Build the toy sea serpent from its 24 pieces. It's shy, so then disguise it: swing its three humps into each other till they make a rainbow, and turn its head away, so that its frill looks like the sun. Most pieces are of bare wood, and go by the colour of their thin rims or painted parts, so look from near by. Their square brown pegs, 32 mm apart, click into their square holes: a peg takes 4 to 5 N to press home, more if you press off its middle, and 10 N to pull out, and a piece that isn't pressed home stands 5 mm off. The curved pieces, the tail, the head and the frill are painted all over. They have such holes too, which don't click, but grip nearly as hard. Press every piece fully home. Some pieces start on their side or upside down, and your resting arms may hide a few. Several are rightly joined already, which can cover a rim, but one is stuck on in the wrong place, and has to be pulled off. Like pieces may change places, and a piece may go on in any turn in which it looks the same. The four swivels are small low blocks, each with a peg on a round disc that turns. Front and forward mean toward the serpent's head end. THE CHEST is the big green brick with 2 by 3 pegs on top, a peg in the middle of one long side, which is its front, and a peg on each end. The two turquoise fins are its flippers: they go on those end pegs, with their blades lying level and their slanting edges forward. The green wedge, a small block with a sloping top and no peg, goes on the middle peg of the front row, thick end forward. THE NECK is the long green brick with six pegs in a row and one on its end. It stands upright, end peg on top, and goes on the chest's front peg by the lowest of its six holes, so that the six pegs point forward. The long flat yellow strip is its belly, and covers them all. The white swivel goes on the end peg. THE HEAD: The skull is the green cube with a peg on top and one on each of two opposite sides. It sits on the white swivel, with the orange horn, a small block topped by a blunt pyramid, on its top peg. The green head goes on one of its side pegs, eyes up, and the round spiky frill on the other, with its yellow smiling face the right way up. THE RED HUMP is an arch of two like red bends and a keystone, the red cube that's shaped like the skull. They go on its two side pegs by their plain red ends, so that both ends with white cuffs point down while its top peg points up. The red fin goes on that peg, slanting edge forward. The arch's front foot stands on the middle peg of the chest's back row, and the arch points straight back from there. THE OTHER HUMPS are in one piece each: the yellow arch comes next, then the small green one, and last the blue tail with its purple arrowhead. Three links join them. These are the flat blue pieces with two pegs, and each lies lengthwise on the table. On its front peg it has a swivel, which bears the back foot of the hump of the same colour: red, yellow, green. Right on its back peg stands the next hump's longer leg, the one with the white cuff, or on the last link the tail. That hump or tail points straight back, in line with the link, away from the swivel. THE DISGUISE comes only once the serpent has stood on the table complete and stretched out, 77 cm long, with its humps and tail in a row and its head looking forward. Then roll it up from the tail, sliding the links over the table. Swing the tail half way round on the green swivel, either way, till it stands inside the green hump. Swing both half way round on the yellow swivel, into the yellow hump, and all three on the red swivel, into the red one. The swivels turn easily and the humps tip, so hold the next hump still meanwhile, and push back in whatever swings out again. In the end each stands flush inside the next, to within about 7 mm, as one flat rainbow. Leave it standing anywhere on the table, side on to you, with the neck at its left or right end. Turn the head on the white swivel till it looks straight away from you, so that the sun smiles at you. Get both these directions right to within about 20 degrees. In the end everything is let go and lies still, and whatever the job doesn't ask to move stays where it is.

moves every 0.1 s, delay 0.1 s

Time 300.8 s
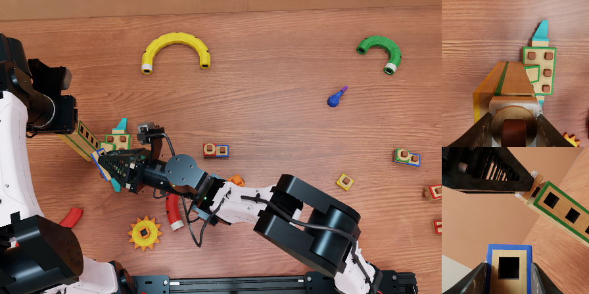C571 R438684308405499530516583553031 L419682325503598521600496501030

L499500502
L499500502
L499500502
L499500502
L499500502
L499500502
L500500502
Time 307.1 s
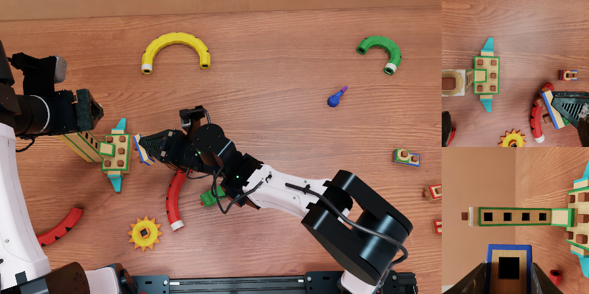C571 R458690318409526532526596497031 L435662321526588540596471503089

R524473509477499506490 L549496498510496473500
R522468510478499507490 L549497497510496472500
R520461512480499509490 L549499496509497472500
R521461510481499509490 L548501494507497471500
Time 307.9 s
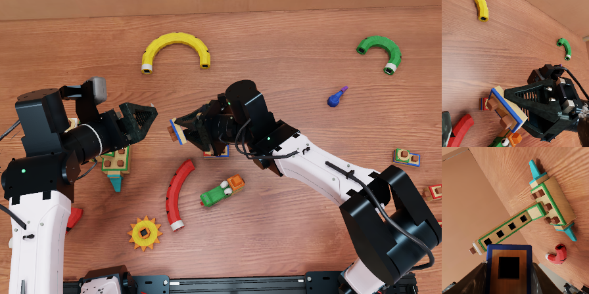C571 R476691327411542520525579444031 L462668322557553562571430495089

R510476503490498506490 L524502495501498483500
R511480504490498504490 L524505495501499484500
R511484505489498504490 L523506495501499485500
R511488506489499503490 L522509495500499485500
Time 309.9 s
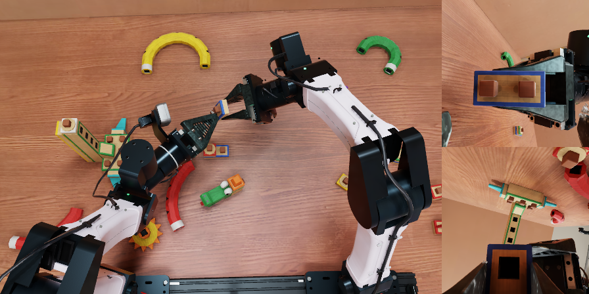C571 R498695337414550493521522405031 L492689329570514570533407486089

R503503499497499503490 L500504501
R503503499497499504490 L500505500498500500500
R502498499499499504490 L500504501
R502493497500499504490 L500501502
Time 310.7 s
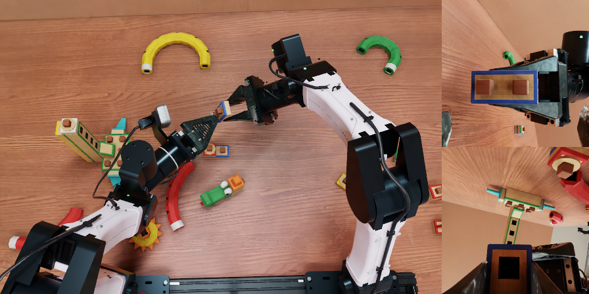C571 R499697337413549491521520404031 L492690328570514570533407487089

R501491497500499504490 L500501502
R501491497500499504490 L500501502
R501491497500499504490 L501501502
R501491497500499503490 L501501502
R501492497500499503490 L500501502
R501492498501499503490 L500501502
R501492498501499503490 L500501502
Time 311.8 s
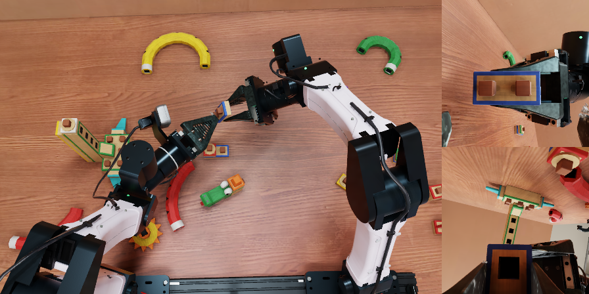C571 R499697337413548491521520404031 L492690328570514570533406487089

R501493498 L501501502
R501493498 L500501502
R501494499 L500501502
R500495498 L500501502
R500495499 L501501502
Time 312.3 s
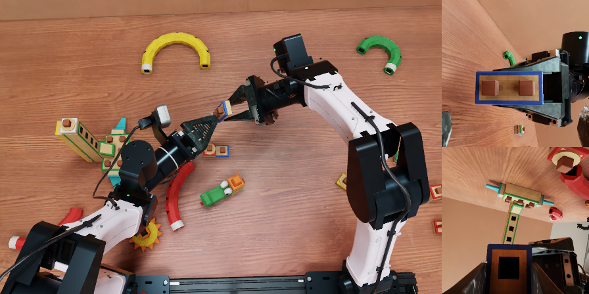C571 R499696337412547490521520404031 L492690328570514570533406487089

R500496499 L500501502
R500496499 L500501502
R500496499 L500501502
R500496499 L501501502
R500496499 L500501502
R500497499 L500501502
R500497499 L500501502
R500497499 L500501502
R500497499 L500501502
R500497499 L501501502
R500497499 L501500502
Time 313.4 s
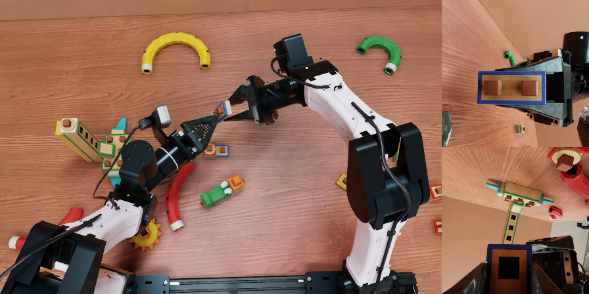C571 R499696337412546490521520404031 L492690328570515570533406487089

R500498499 L500499502
L500498502
L500498502
L501498502
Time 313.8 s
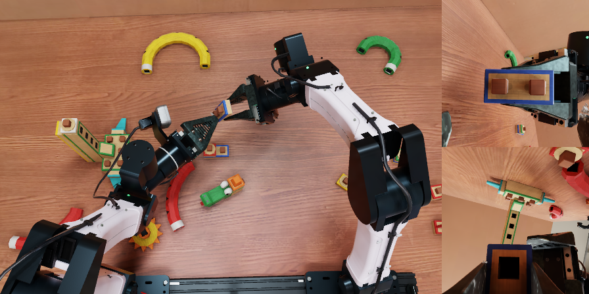C571 R499695337412546490521521405031 L492691328570516570533406488089

L501497502
L500497502
L500497502
L507494510503499498500
L512492517505499497500
L513490519505499497500
L512487519505499497500
L512487518504499498500
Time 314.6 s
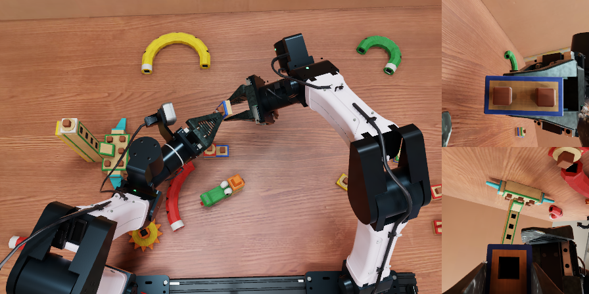C571 R499695337412546490521521405031 L494692331570514570532406488089

L512489516504500498500
L510490514504500499500
L509491512503499499500
L508489511504499499500
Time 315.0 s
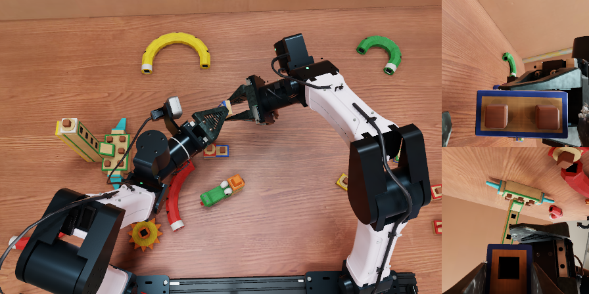C571 R499695337412546490521521405031 L497693335570514570531406487089

L507490510503499499500
L506493509
L504494506
L503496503502500499500
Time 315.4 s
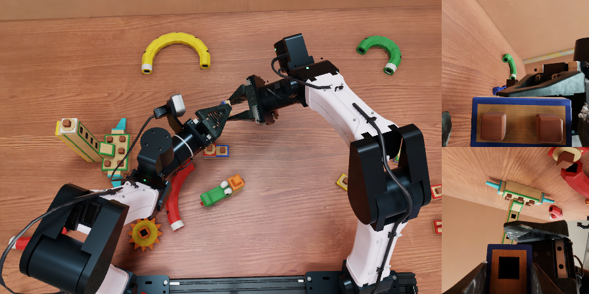C571 R499695337412546490521521405031 L499693336570514570532406488089

L502494503
L502493503
L502494502
L502493502
L502493502
L502494502
L502494502
L502493502
L502494502
L502494502
L502494502
L502494502
L502494502
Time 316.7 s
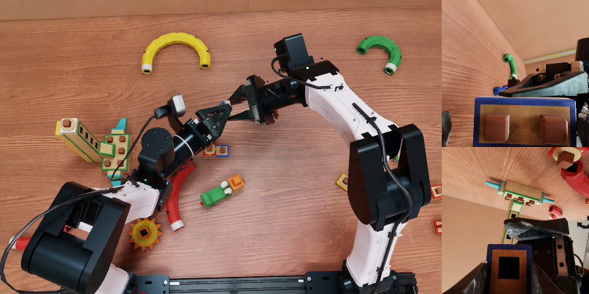C571 R499695337412546490521521405031 L499693336570514570531406487089

L502495502
L502496502
L501496502
L501496502
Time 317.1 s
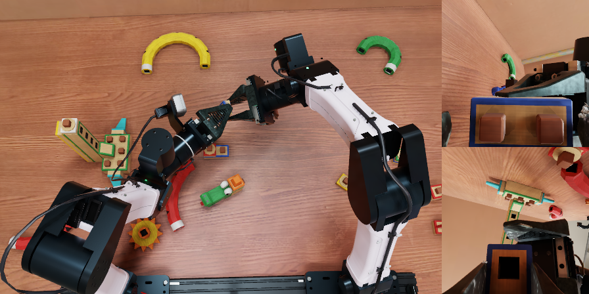C571 R499695337412546490521521405031 L499693336570513570531406486089

L500496503
L500496503
L500496503
L501496502
L501496502
L500496502
L500497502
L500497502501500500460
L500497502501500500460
L500497502500500500460
L499499502500499500460
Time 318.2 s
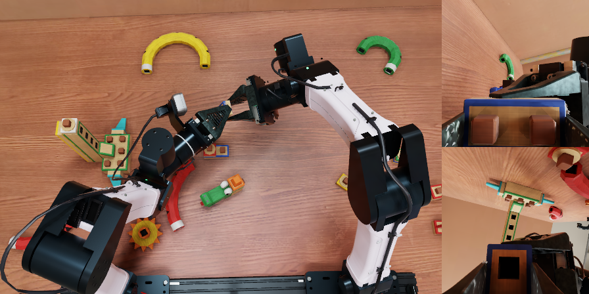C571 R499695337412547491521521405031 L500692336570512570531406486063

L499498502500499500460
L499499502500499500460
L499499502
L499499502
L499499502
L499499502
L499499502
L499499502
L499498502
L499499502
L499499502
L499499502
L499499502
L499499502
L499498502
R500499500500500500532
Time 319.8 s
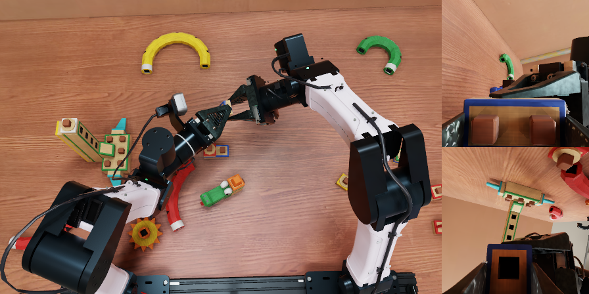C571 R499695337412547491521521404031 L500692337570512570531406486063

R500500500500500500532
R500500500500500500526
R501501501 L500501498
R501503502 L501501497
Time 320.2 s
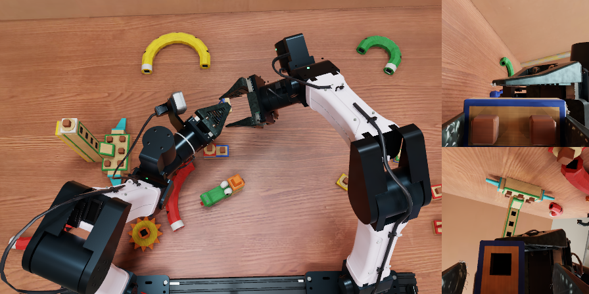C571 R499694336411545490521520404061 L499692338569512572531406486063

R501503502501501497500 L502501496
R502503502501501497500 L502501496
R514495505502502497500 L501501497
R526486507503502497500 L501501497
R527482510506501498500 L501501497
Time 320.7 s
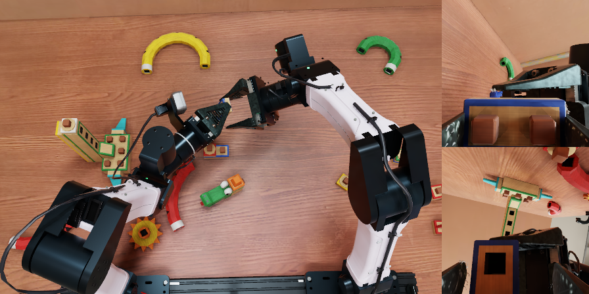C571 R500695335411545488521516404061 L499692337569512571531406486063

R532476512512501497500 L500501497
R534476507513501495500 L500501497
R539475503514501493500 L500501497
R532480506514501493500 L500501497
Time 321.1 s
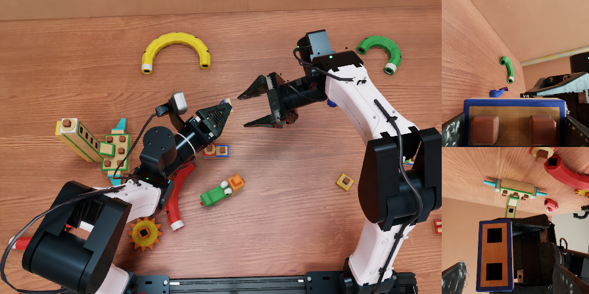C571 R512688334412546490518514403061 L500692337569512571531406486063

R531493500513501489500 L500501497
R533506492509502485500 L500501497
R539514483505503482500 L500501498
R534517484502503483500 L500501498
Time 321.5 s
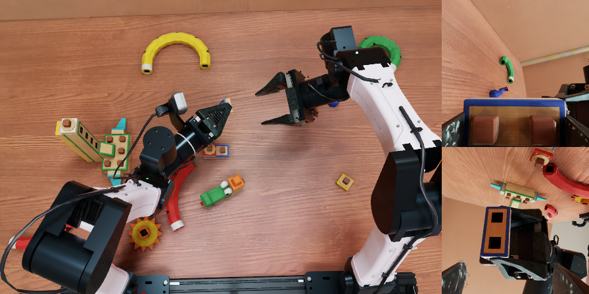C571 R519685333415552496517520404061 L500692337569512571531406486063

R536517485503503482500 L507499497500501505490
R541515485504504480500 L515498496500501510490
R544513484504504479500 L519490497503501512490
R547511484505504478500 L522482500507501512490
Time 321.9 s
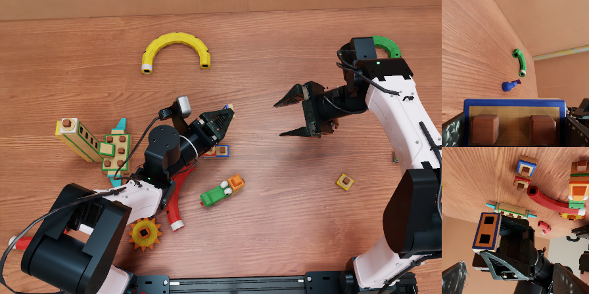C571 R531687327423564502514519403061 L503696335569524568539408493063

R548513482504504477500 L521486501506500514490
R547514482503504477500 L519494500504499514490
R548514482503504477500 L519498501503499515490
R549514481503504476500 L520500502503499516490
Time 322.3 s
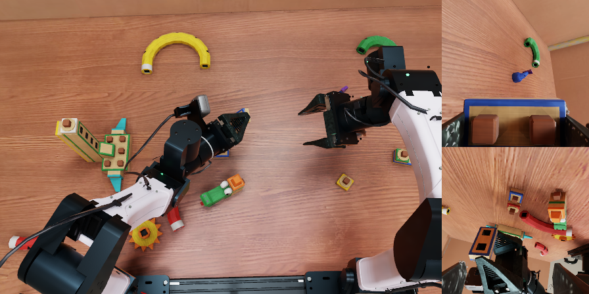C571 R541687322433574508512521403061 L509698334566534566550414494063

R548513481502504477500 L519501503503499516490
R549513481502504476500 L519505503502499516490
R551513480501504476500 L519512502500499518490
R549513480501504477500 L518515501499499518490
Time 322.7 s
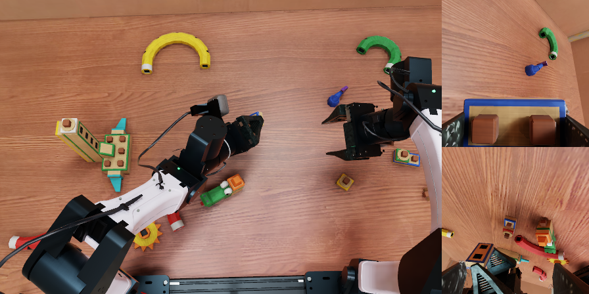C571 R553688317447583515509524403061 L516700333560547565564423496063

R550512479500504477500 L519513501499500517490
R551511478500504476500 L519510502500500517490
R550511479499504477500 L519508503501500516490
R551510478499504477500 L520509502501500516490
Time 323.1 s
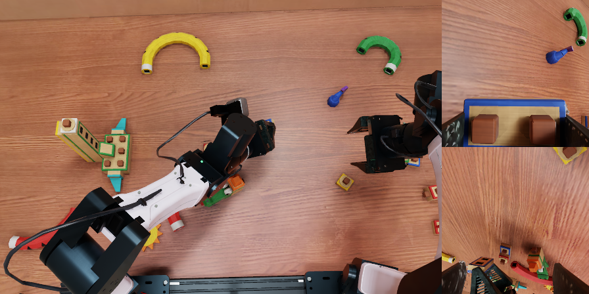C571 R568688311465591523506527404061 L523706331550562560578438499063

R552511476498504476500 L520510501500499517490
R550510476498504477500 L519510501500499516490
R550509476498504477500 L519509501500500516490
R552508477498504476500 L519510502500500517490
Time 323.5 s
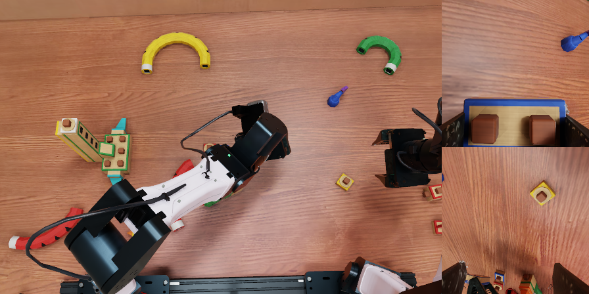C571 R578689306479594526504528404061 L529710329540571558587451500063

R550508477498504477500 L519510501500500516490
R551507477497504477500 L520510501500500516490
R552507475497504477500 L520511500500500516490
R549507476496504478500 L520510501500500515490
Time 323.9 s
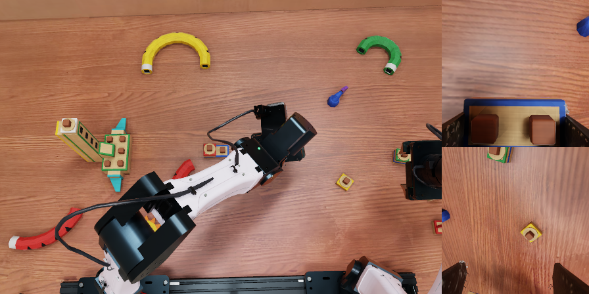C571 R591690301498595532503532405061 L535713328527580554594467501063

R548507474495504478500 L520512500500500515490
R549506473495504478500 L520512500500500516490
R547506473495505480500 L519512500500499515490
R535500481495503484500 L520521500500499515490
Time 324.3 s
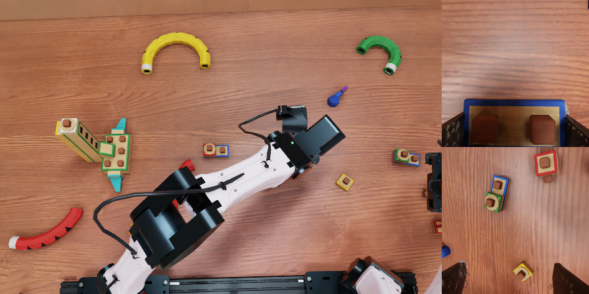C571 R605690296517592535502535406061 L541717327514586550599485499063

R524496489494501489500 L520528500500499515490
R516497493494500492500 L514525500500499511490
R515497494495501493500 L504526499501499507490
R514497495495502493500 L497522500502498504490
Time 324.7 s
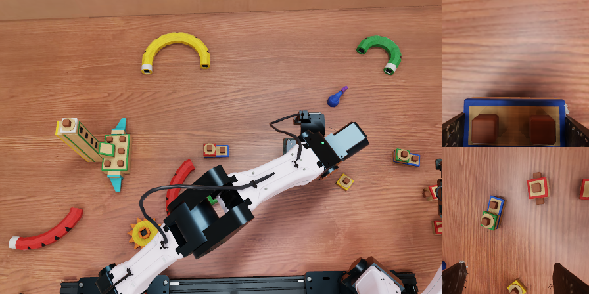C571 R609690294523591535505535406061 L547725326502588547600499499063

R514497495495502494500 L495522500502498504490
R514497495496502494500 L491528498500499505490
R513497495496502494500 L489531496499499506490
R513497495496502494500 L489529495499499506490
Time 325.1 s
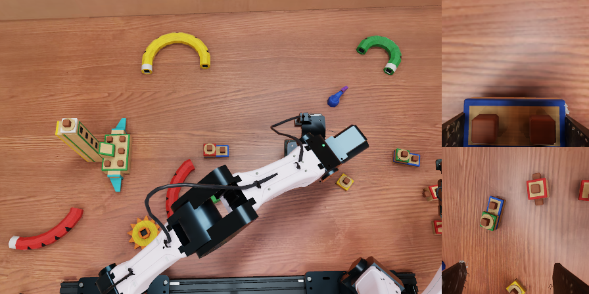C571 R609690294523591535505535406061 L548728326502588548600498499063

R513497495496502494500 L493520496500499505490
R513497495496502494500 L495512498501499503490
R513497495496502494500 L497507500
R511497496496501495500 L498505500501499502490
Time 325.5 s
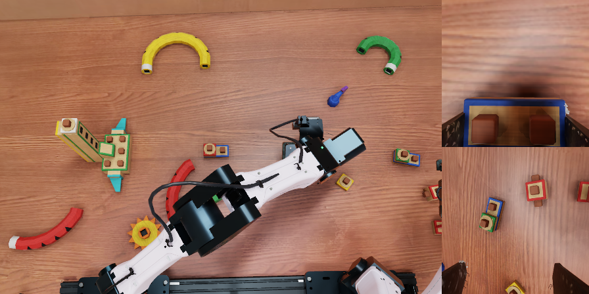C571 R610690294524591534505534406061 L547731326501588548600499499063

R509497498497501496500 L499503501502499501490
R507497500498501497500 L499504501
R505497500 L499504501
R504497501 L499504501
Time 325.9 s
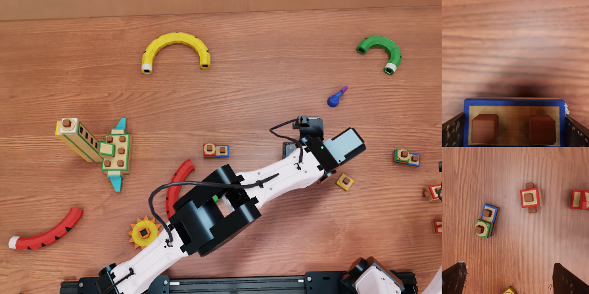C571 R612690293527591531505531405061 L547731326501588548600499499063

R504497501 L498504500
R503497502 L498504500
R503497502 L499504501
R503497502 L499504500
R503497502 L499504500
R503497502 L499504501
R503497502 L499504500
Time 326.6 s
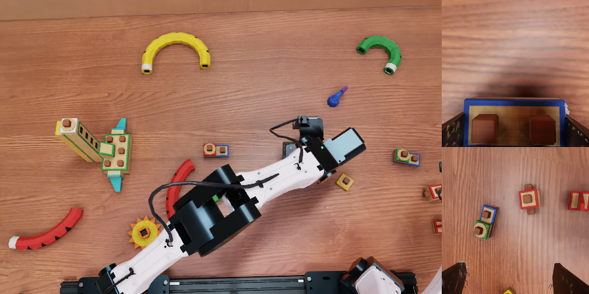C571 R612690292528591531505531405061 L547731326501588548600499500063

R502498501 L498504500
L499504500
L499504500
L499504501
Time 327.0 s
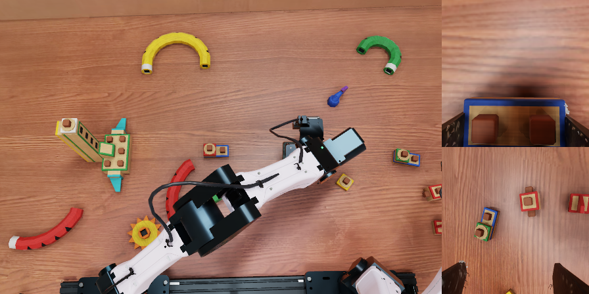C571 R613689293529591531505531405061 L547731326501588548600499500063

L499505500501500501490
L500506499500500500490
L499508498
L498510497
L497511496
L496512495
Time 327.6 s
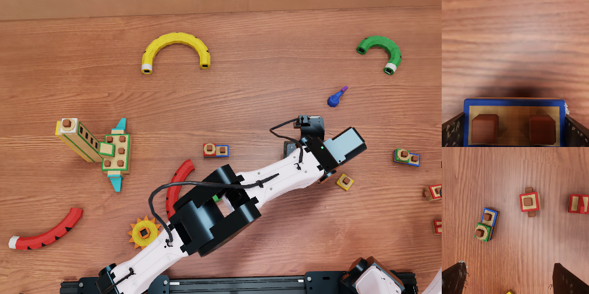C571 R613689293529591531505531405061 L548730327503587549600497500063

L496509495
L496506496
L496506496
L496506496
L496506496
L497506496
L497506495
L497506495
L497506496
L496506496
L496506496
L496506496
L497506496
L497506495
L496506496
L496506497499500501490
L496506497500500500490
L495508496
L494507495
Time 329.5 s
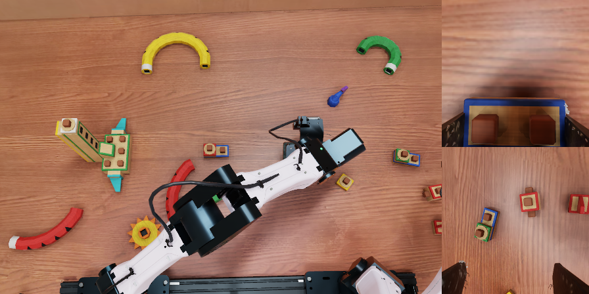C571 R613689293529591531505531405061 L548731327503587549600497499063

L494508494
L494510493
L496507495
L498504497
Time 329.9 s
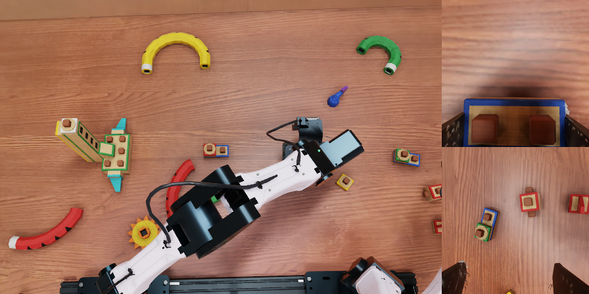C571 R613689293529591531505531405061 L548731327504586550600495499063

L498504497
L499504497
L500503498
L500503498
